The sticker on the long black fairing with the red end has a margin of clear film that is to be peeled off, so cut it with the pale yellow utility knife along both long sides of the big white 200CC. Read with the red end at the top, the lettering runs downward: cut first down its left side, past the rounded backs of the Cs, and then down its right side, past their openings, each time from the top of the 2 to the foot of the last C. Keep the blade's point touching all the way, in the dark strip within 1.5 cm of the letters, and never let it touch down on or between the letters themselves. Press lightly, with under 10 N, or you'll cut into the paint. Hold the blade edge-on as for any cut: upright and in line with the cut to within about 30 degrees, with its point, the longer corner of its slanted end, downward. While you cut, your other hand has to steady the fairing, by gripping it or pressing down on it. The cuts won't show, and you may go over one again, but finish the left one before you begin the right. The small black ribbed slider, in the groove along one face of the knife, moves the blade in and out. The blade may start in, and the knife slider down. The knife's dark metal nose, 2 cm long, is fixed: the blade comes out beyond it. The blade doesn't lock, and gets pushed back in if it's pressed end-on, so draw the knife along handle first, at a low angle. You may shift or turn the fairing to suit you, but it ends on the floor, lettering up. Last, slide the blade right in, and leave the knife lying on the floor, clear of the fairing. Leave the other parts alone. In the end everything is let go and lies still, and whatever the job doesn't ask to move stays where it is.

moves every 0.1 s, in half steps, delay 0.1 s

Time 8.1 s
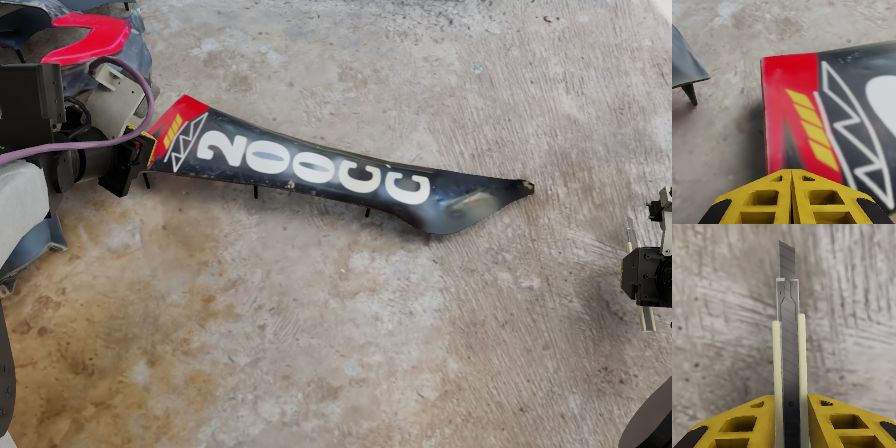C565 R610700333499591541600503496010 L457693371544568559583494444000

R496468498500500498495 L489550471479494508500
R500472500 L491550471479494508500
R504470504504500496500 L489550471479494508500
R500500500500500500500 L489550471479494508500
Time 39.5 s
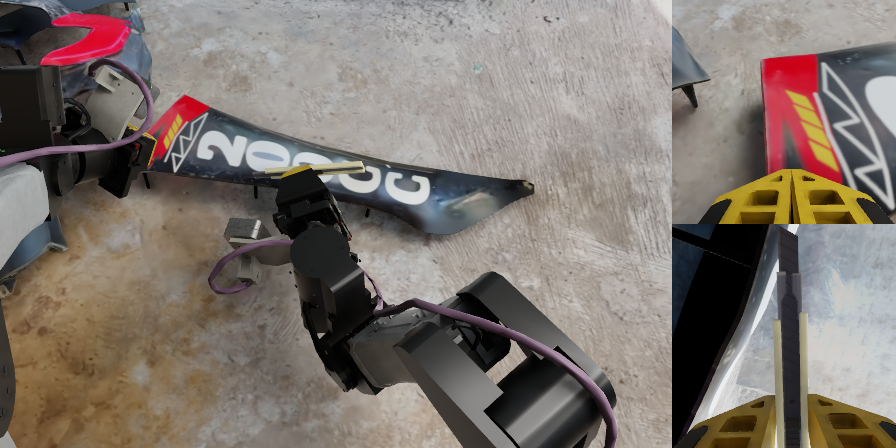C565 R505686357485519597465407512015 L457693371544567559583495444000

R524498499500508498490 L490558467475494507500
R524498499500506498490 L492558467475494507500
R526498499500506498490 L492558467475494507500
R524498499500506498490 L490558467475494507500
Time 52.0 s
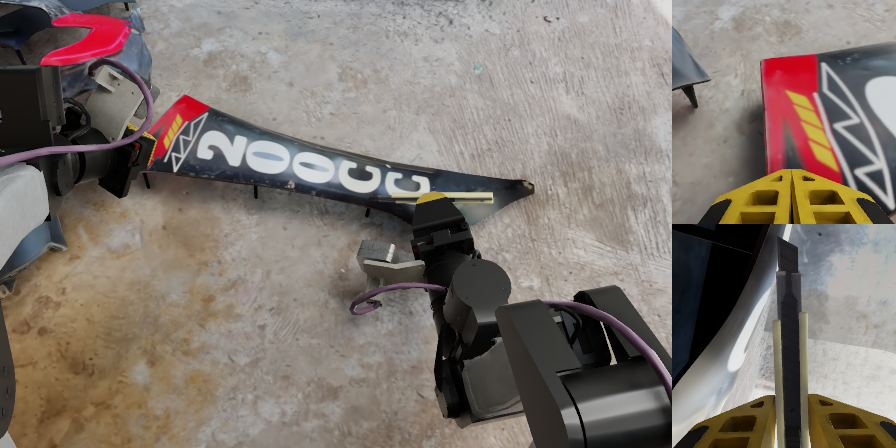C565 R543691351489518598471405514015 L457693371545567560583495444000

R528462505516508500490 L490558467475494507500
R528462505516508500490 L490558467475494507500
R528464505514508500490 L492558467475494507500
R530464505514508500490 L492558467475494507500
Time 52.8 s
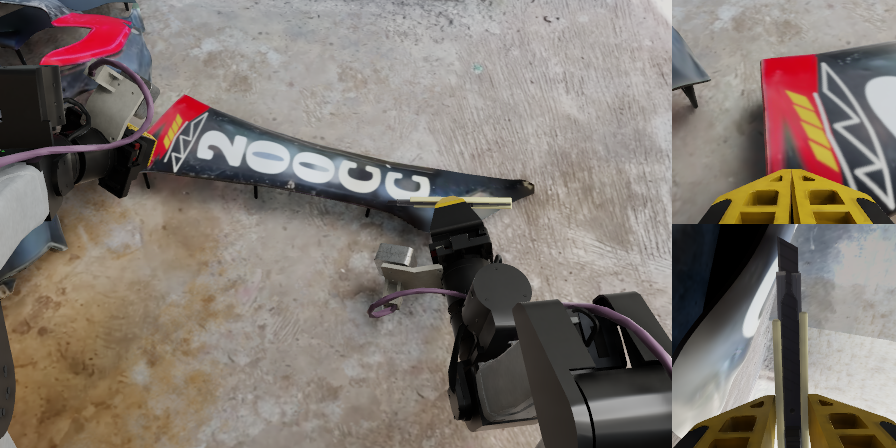C565 R549691350491519598471406516015 L457693371545567560583495444000

R530468503512510497490 L490558467475494507500
R532470504512512497490 L490558467475494507500
R536472502513512495490 L492558467475494507500
R534472504511512495490 L492558467475494507500
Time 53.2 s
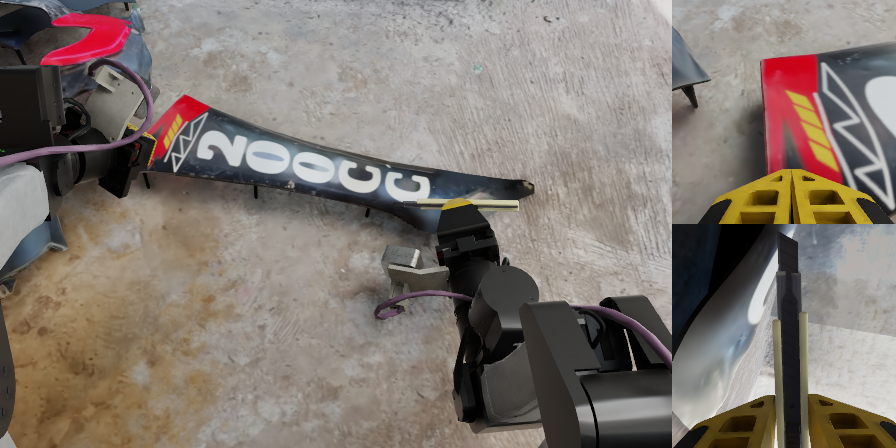C565 R551691349492519598470406516015 L457693371545567560583495444000

R534472504511512495490 L492558467475494507500
R536474504511514495490 L490558467475494507500
R538474504511514495490 L490558467475494507500
R542476503509516493490 L490558467475494507500
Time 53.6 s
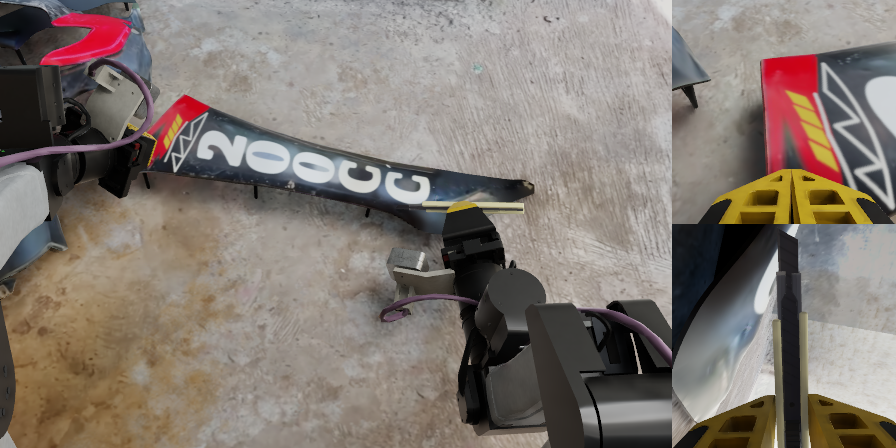C565 R553691348492520598470406516015 L457693371545567560583495444000

R546478503509518493490 L492558467475494507500
R546480503509518493490 L492558467475494507500
R546482503507518491490 L490558467475494507500
R550484502507520491490 L490558467475494507500
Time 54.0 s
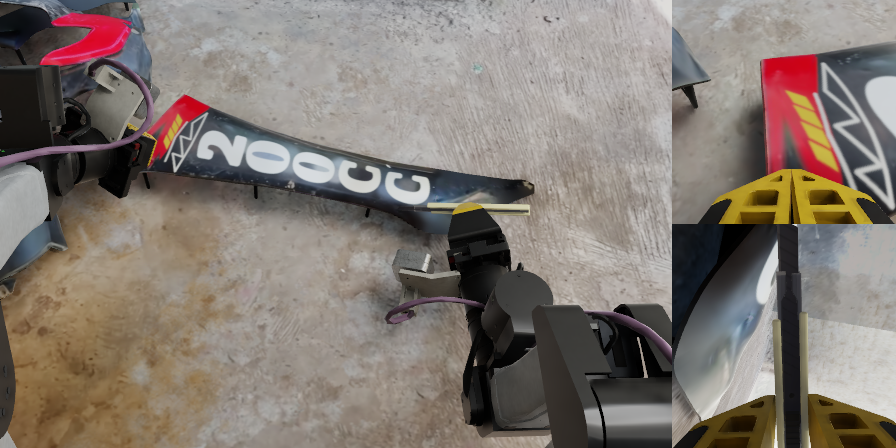C565 R554691348492519598470406516015 L457693371545567560583495444000

R552488500505522489490 L492558467475494507500
R550490500505520489490 L490558467475494507500
R542488501505518491490 L492558467475494507500
R538488500505516493490 L492558467475494507500
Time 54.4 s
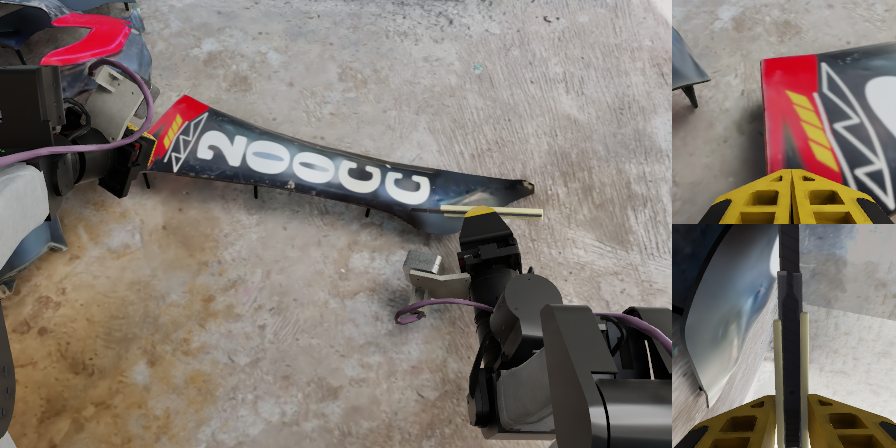C565 R559692347498520598468407519015 L457693371545567559583495444000

R536488502505516493490 L490558467475494507500
R536486502505514493490 L490558467475494507500
R538486502505516493490 L490558467475494507500
R538486500505516493490 L492558467475494507500
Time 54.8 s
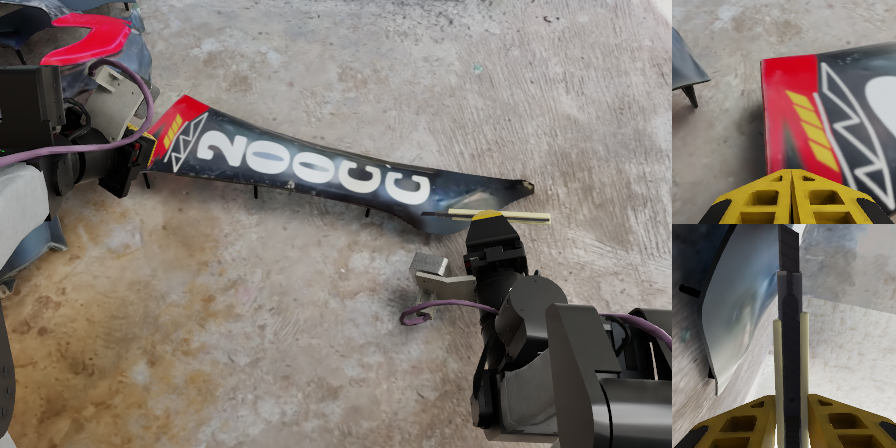C565 R562693346501522597467408521015 L457693371545567560583495444000

R536482502507514493490 L490558467475494507500
R534480502509514493490 L490558467475494507500
R530472503509512493490 L490558467475494507500
R523464509509510495490 L490558467475494507500
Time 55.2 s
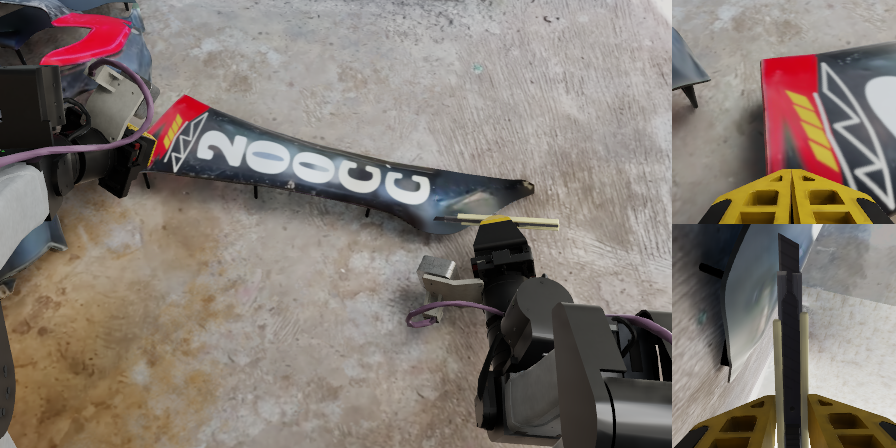C565 R564695345504524597466409524015 L457693371545567560583495444000

R517454512511508495490 L490558467475494507500
R516448516513508495490 L492558467475494507500
R514442520516508498490 L490558467475494507500
R513436524518508498490 L490558467475494507500
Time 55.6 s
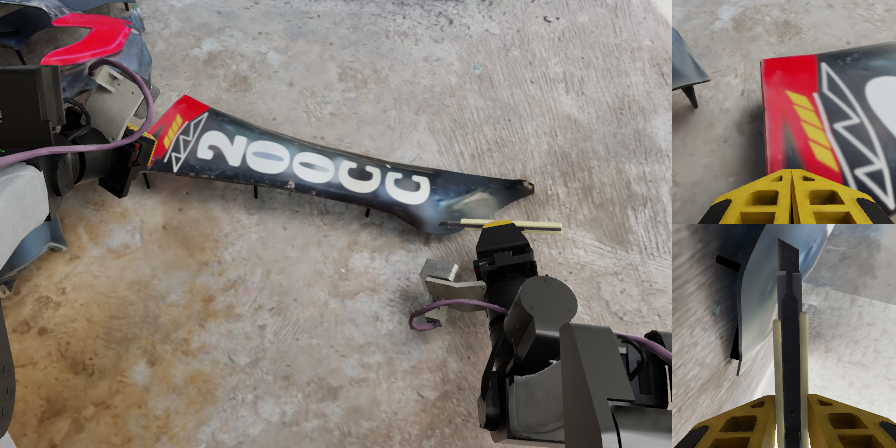C565 R565695344505529596465411528015 L457693371545567560583495444000

R513430526522508499490 L490558467475494507500
R513424528524508499490 L490558467475494507500
R513424528524506499490 L490558467475494507500
R513420528527506497490 L492558467475494507500
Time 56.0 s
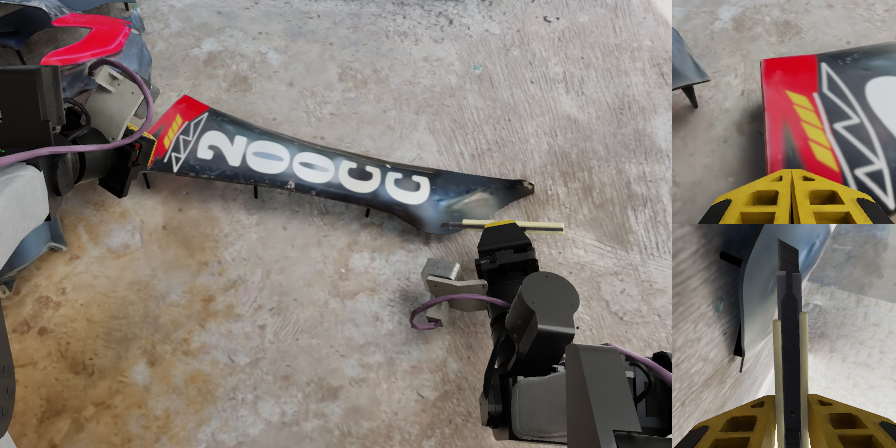C565 R565695344506531595465411531015 L457693371545567560583495444000

R513416528527506497490 L490558467475494507500
R513414526527506497490 L490558467475494507500
R515412526526506499490 L492558467475494507500
R513412526526506499490 L492558467475494507500
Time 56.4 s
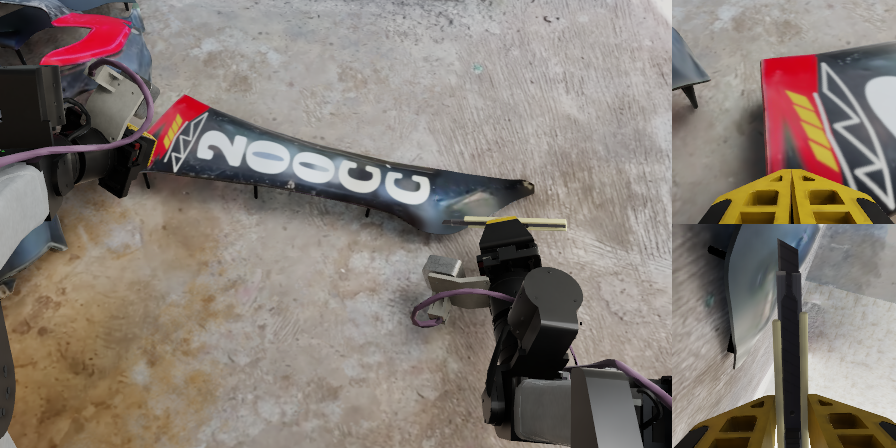C565 R565692344506531595465412531015 L457693371545567560583495444000

R513418526526506499490 L490558467475494507500
R513424526526506499490 L490558467475494507500
R513428526526506499490 L490558467475494507500
R513428526526506499490 L490558467475494507500
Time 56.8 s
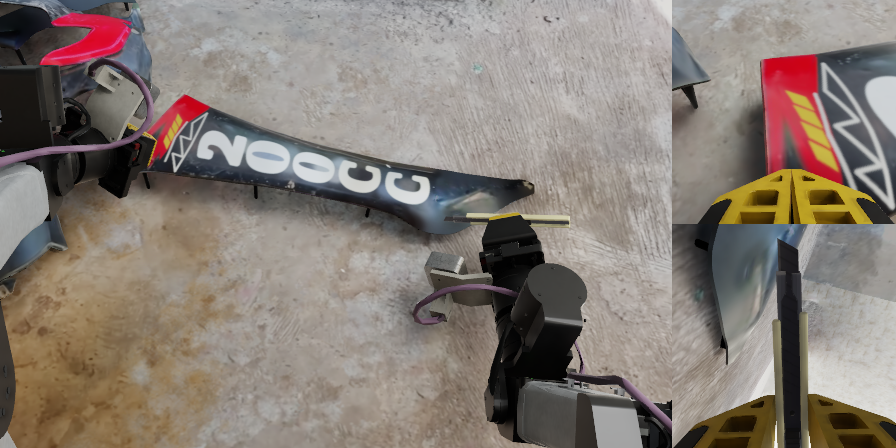C565 R566691344506532595465412532015 L457693371545567560583495444000

R513424528529506497490 L490558467475494507500
R515422528530506498490 L490558467475494507500
R511428523529506497490 L490558467475494507500
R508444515522504499490 L490558467475494507500
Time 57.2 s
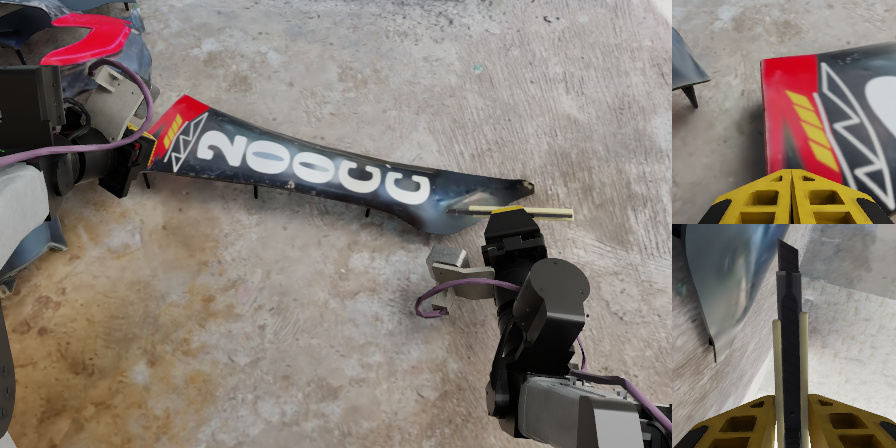C565 R567686346507527596465410528015 L457693371545567560583495444000

R505462509516502500490 L490558467475494507500
R501474506512500501490 L490558467475494507500
R502486504506500501490 L490558467475494507500
R500496502 L490558467475494507500
